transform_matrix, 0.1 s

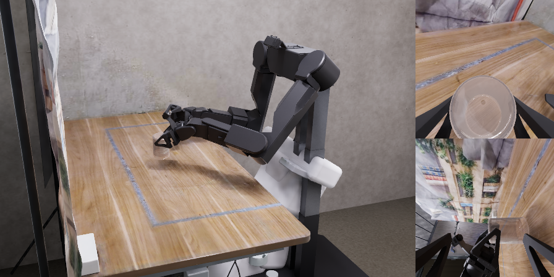R 484 -235 141, 87 49 0, 0 -1 -100, 99. L 545 -123 112, 68 -59 -44, -59 -79 14, 68. Camera 1004 1677 791, -33 -88 -34, -94 35 0
right matrix: 0.493 0.003 0.870 0.484 -0.870 -0.006 0.493 -0.235 0.006 -1.000 0.000 0.141; gripper: 0.099
left matrix: 0.434 -0.591 0.680 0.545 -0.162 -0.794 -0.586 -0.123 0.886 0.144 -0.440 0.112; gripper: 0.068

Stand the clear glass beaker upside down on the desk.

right matrix: 0.491 -0.002 0.871 0.483 -0.871 -0.001 0.491 -0.235 0.000 -1.000 -0.003 0.140; gripper: 0.100
left matrix: 0.401 -0.624 0.671 0.544 -0.278 -0.781 -0.560 -0.127 0.873 0.038 -0.486 0.097; gripper: 0.026
